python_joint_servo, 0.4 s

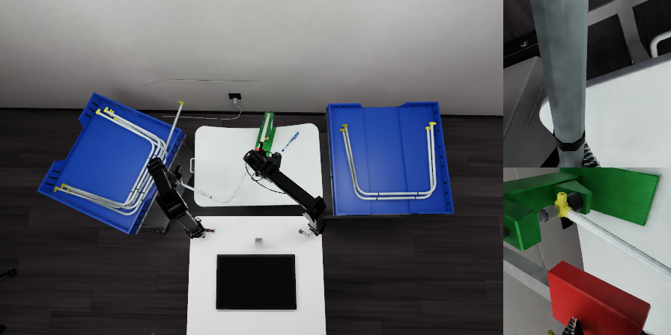R joints 49 106 99 -52 23 139, 364 -7 273, 59 9 -81, -81 17 -57, 0. L joints 31 102 68 -66 14 -32, 252 403 122, -12 -27 -96, 90 -43 1, 13. Camera 6 3 1712, 20 1 -98, -3 -100 -2
right.servo_j([0.851, 1.846, 1.729, -0.905, 0.397, 2.427])
right.gripper.move(0.000)
left.servo_j([0.533, 1.782, 1.190, -1.153, 0.248, -0.558])
left.gripper.move(0.013)

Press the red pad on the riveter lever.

right.servo_j([0.762, 1.740, 1.851, -1.155, 0.332, 2.348])
left.servo_j([0.686, 1.742, 1.174, -1.219, 0.230, -0.460])
left.gripper.move(0.000)
